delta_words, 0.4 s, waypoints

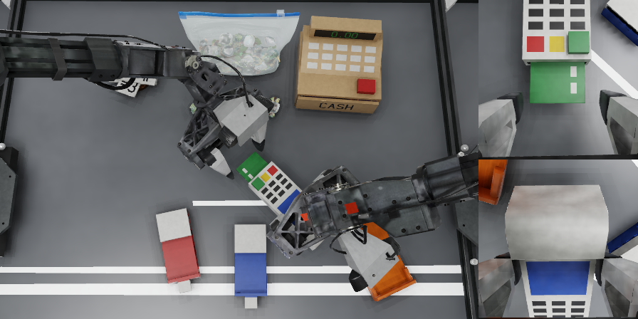R 94 773 135, -14 98 14, -72 0 -70, 55. L 2 767 225, 41 81 -43, -71 -2 -71, 62. Camera 826, -1 96 28, 100 1 0

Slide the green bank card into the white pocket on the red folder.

R right 0 tipaway 0 close 41 L right 13 down 12 near 7 tipaway 1 tipright 1 open 1
